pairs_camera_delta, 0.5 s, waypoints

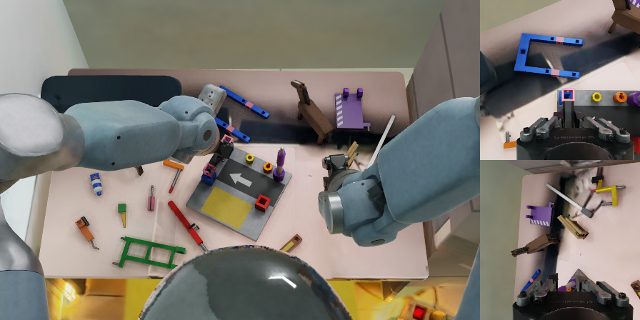R 160 20 1133, -7 -16 98, 9 98 17, 27. L -41 -18 1281, 16 13 98, 88 43 -21, 18. Camera 1215, 0 -43 -90

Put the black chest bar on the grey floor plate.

R: position x=+2 y=+0 z=+1 rotation rx=-0.1 ry=+0.1 rz=+0.1 grip=+1 | L: position x=-2 y=+3 z=+7 rotation rx=+1.1 ry=-0.1 rz=-0.2 grip=-18
